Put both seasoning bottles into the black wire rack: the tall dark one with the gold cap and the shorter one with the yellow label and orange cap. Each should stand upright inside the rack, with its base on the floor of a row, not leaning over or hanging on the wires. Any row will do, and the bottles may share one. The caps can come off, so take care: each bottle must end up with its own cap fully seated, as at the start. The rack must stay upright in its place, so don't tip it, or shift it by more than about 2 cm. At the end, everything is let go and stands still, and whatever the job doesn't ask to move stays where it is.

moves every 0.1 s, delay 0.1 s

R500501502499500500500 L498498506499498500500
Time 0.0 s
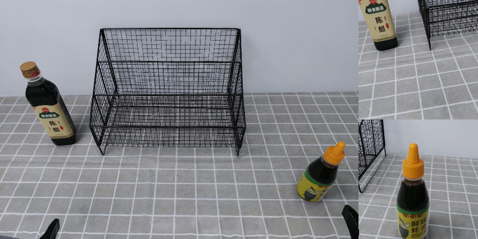C546 R575597295492527596600496509100 L435600291508536593598512487100

R499502505498500500500 L496496512497497500500
R499504509496499500500 L493492524496494499500
R498503512496499500500 L490487534497492498500
R498503513497499500500 L488483545500491497500
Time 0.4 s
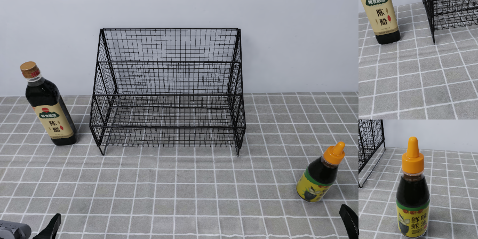C546 R575599297492531595600497509100 L434601295505543590599513489100

R497502514497499500500 L487482552501490497500
R497502515498499500500 L485484559503490496500
R497503516498499500500 L484486564505490496500
R497502516498499500500 L484490568507490495500
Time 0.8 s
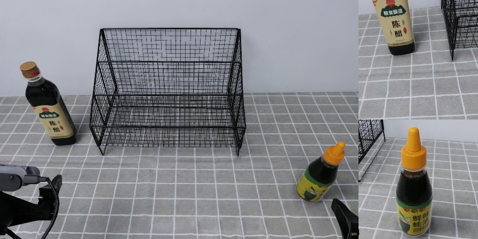C546 R574602301492538592599498510100 L430598311496546589599511499100

R497502516498499500500 L485492569509492496500
R496502517 L484496570510492496500
R496501519500499500500 L483498569511492496500
R496499517 L486498558510494497500
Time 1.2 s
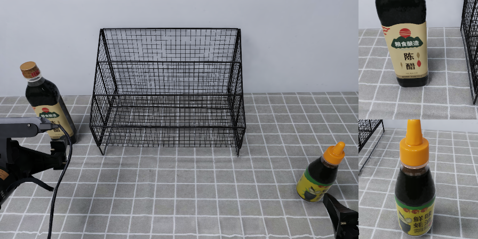C546 R573606305491543590599498511100 L425599333490541590599508507100

R498498514501499500500 L487498547509495497500
R499496510 L491498528506496498500
R499495507 L494497514504497498500
R499494505 L497496506503498498500
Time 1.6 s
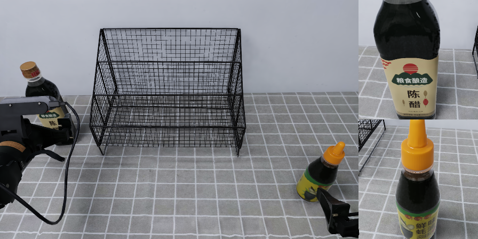C546 R572607308490544589599499511100 L422600346487535593599506512100

R500494504 L497496504
R500494504 L498496504
R500494504 L497497504
R500495503 L498498503
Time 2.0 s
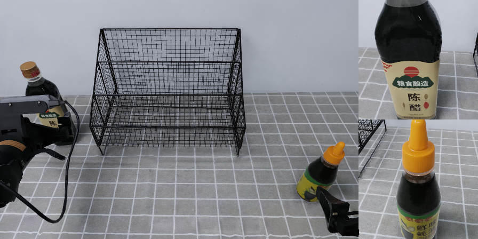C546 R572606308490543589599499512100 L422600347486534593599505512100

R500497502 L498498502
hold
hold
hold
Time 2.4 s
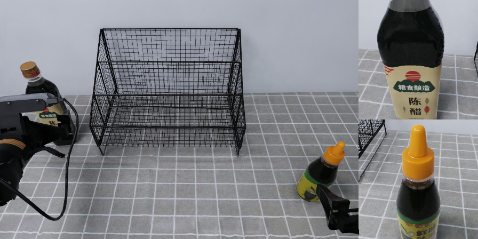C546 R572605309490542590599499512100 L422599348486533593599504513100

hold
R499504507 L497502508501500500500
R498508514498500500500 L495503517503499500500
R496514527 L492504530506498499500
R495519536498500501500 L491504539509498499500
R495517534501500501482 L492503535509498499495
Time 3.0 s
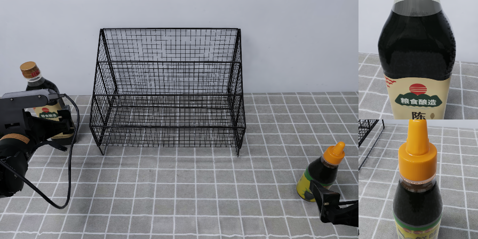C546 R572610314490546588599499512100 L419601354484530594599503516100

R495513528502500502482 L495502528508499500495
R496507518502500502491 L498501518505500500500
R497504511 L498500511504500500500
R497503505501499501460 L499500505502500500460
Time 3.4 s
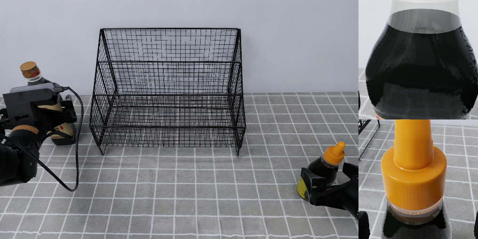C546 R571615323490546588599499512082 L417602364482523596598500518096

R497502501501499501460 L500499502501500501460
R498500500501499500460 L501499501500501501460
R499500499500500500460 L501500500500501501460
R499500498500500500460 L501499500500500500460
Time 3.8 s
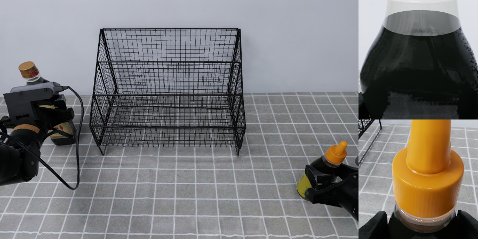C546 R570615325489545589599500512053 L417602364482522596598500518064

R499501498499500500460 L501499500500500500460
R498492500501500499490 L503489499501500501490
R496484502502501497490 L505479498
R488470506503501497490 L509465493501499502490
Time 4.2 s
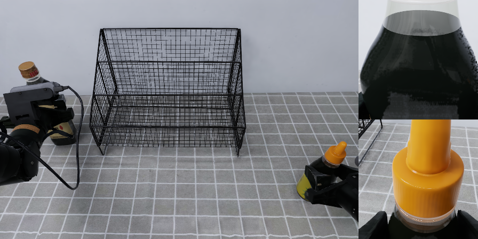C546 R569615324489546588599499513053 L417602364482522596598500519064

R482455511504501498490 L513450489502498502490
R473446516505499502490 L517437487505499502490
R467444517504498505490 L518428487508500502490
R461446517503495505490 L519425486510502502490
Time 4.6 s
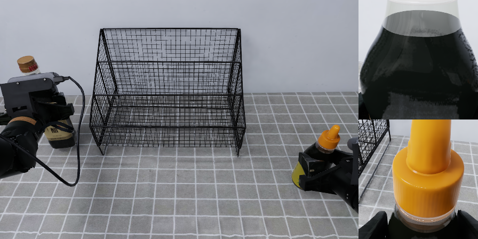C546 R563604327489545589599497514053 L420595360480530593598501520064

R457448518503493504490 L521426486510503501490
R454451520503493504490 L524427486510505501490
R452452521504492503490 L527427486511506501490
R459462519503494502490 L525435490511506502490
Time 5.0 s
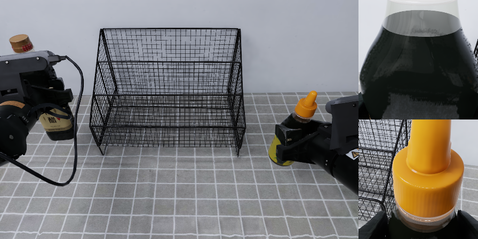C546 R548590333480543588598501521053 L427581354484530594599500517064

R467471516503496502490 L522443492511506502490
R480481510502498502490 L513455496510503502490
R490487505 L506463499509501502490
R496488503 L502467501509500501490
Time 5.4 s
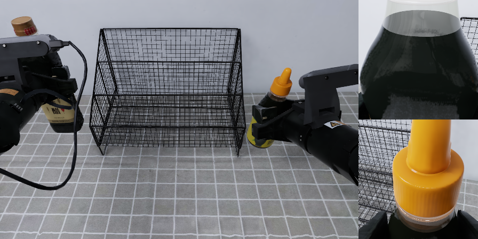C546 R539584337476542587597501525053 L434573351490528595599500511064

R497488502 L501468501510500501490
R497488502 L501467501510500501490
R496488502503499501490 L500467501510500501490
R497490501 L500471501509500501490
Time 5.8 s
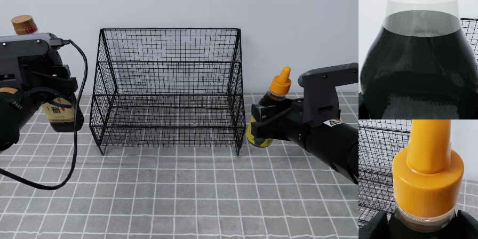C546 R538583338476542588597502525053 L434571351490527596599500510064

R498493500 L500479501507499501490
R499495500 L500489501504499501490
R500496500 L500497500
R500497500
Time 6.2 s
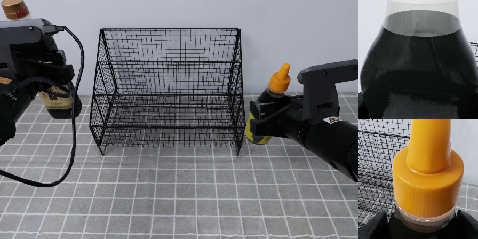C546 R538582338476541588597502526053 L434564352490520598599500511064

R500498500 L499502500
L499502500
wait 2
R488497507500499499490 L513499501500503500490
R476495513500499497490 L527495503500505501490
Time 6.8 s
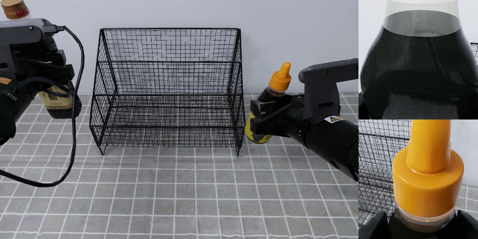C546 R537581338475540588596502526053 L435564352490520598599501511064

R464496522499500497490 L542495504500507500490
R459500527497503497490 L551496505500508499490
R458505531496506497490 L553505508498505499490
R459507532496507497490 L553512510497503500490
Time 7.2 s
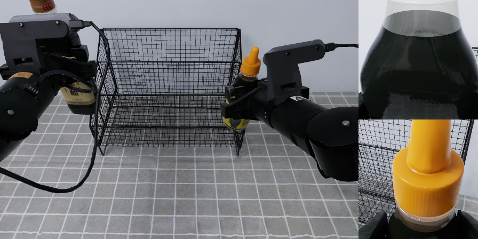C546 R524578346475540588596499527053 L448562353497519598600500503064

R467509527496507498490 L542516510497500501490
R475509521496506498490 L532518510497498502490
R490510517497505500490 L514514511498497501490
R502510516498504502490 L501510512499497499490
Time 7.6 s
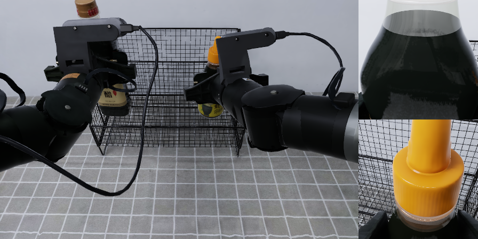C546 R513579354482543588598497521053 L462567356497521598600500503064

R507525509497503501490 L496521507498499499490
R509539504496502500490 L495534503498500500490
R506550501497501499490 L500546500
R504555500 L504555499497502501490
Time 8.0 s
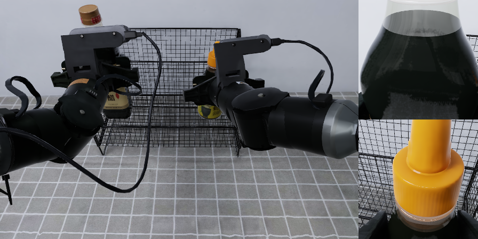C546 R514585357485544588598499517053 L461572358494522597600499506064

R503552500 L506553499498503501490
R504546500 L506547499499503500490
R505535501 L506535498500503500490
R506527501 L506525498
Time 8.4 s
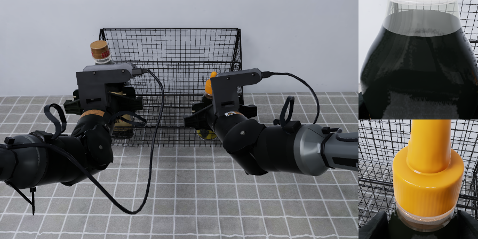C546 R513601356484547587598499519053 L461589358494524597600501506064

R507520501 L504518498
R507516501 L503515497499502501490
R508511501500502499523 L502512497499502501523
R508511500499502499523 L501511497498502501523
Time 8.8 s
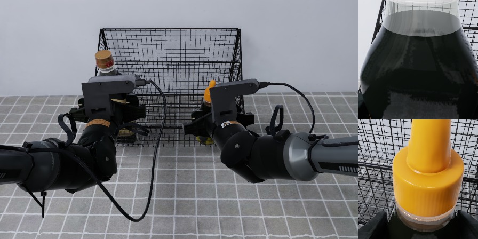C546 R513605357483546587598499519054 L461592358495522597600500505065

R508511499499502498518 L501511497498501501519
R508513498498502498500 L502521495494502501500
R507514498497502499500 L502527494491502501500
R506515497496501499500 L502529494490502501500
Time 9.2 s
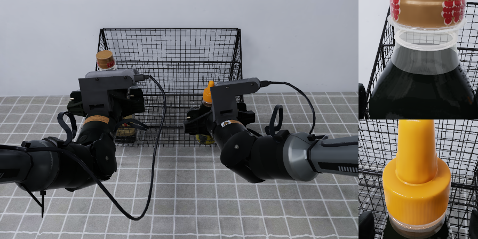C546 R514604357484543589598499518074 L461587359495515599600500505085

R506515497496501499500 L502528494491502501500
R502501494499499498500 L500520488491501500500
R496485490501497498500 L498509483493501498500
R497471478502495498500 L499497470494501496500
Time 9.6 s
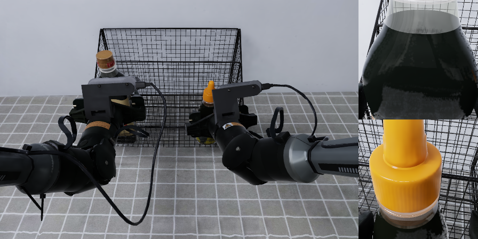C546 R515605357485545588598498517074 L462593356497523597600500503085

R499463467503495498500 L500489459496501495500
R503472451500498500526 L501488449498500499514
R506484441497501501526 L501489443501498503514
R509492445496503501513 L499490450503497505507
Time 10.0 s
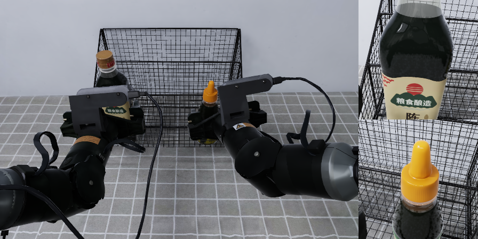C546 R516595346482542589598496521093 L464590343500526596600496501095

R509496454496503501500 L495489460504497505500
R506498473498502501500 L493492477503497504500
R504499487 L494495489502498503500
R501500495 L495497497
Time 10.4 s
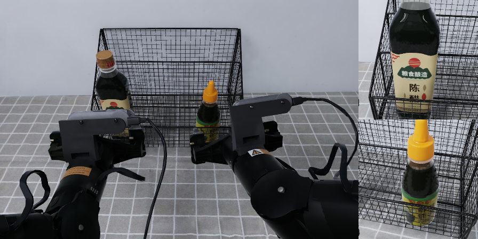C546 R518593332484545588598498519099 L464587330498523597600500502098

R501499497 L496498499
R500499497 L496498499
R500499497 L496498499
L497499499
